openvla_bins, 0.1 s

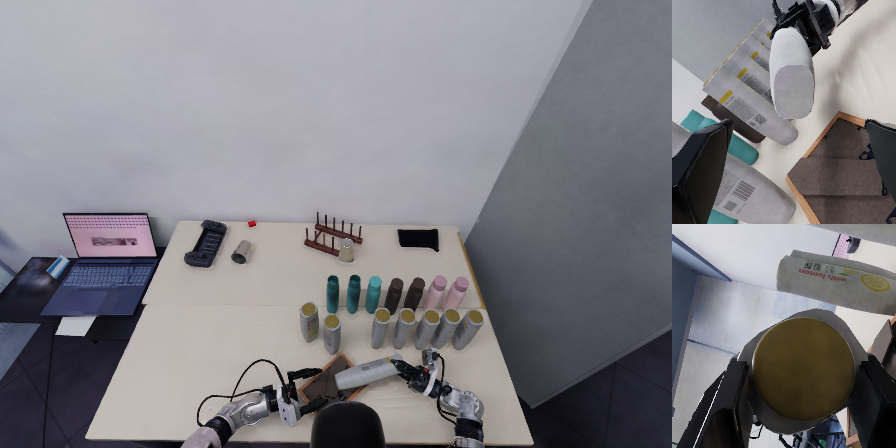R 154 379 858, -87 -47 16, -10 48 87, 43. L -39 421 819, 96 -18 22, 17 98 5, 76. Camera 1009, 2 -69 -72

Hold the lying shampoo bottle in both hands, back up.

128 128 128 128 128 128 47 139 125 130 128 128 128 235
